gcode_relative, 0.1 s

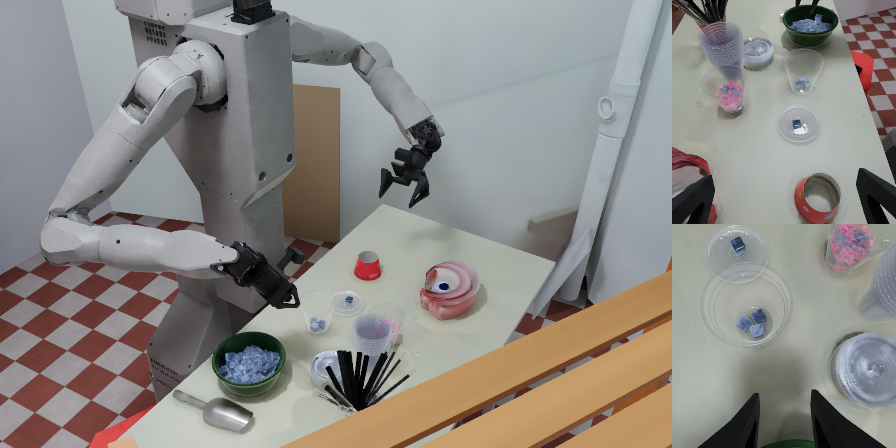R 359 -243 164, 27 52 -81, 93 -37 7, 32. L 412 171 255, 0 -86 -51, -100 0 0, 90. Camera 1080 -1144 1175, -45 69 -56, 84 55 0

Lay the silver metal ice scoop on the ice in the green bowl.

T1 G91 G1 X-5.5 Y-24.0 Z-0.6 A1.1 B-0.5 C-5.7 S31.9
T2 G91 G1 X0.0 Y0.0 Z0.0 A0.0 B0.0 C0.0 S90.0
